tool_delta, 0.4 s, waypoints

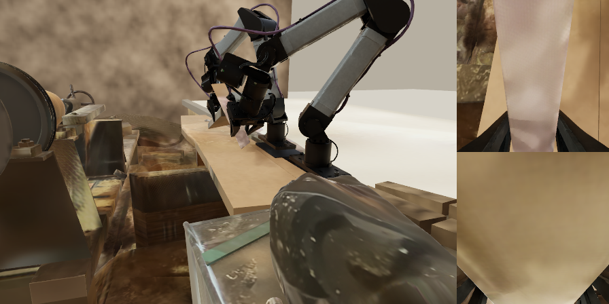R -15 155 1102, 8 89 -46, 99 -2 13, 75. L 32 158 820, -23 81 54, 94 4 34, 38. Camera 263, 0 25 97, 100 1 0

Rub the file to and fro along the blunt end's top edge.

R500500500500500500460 L493508506499489490497
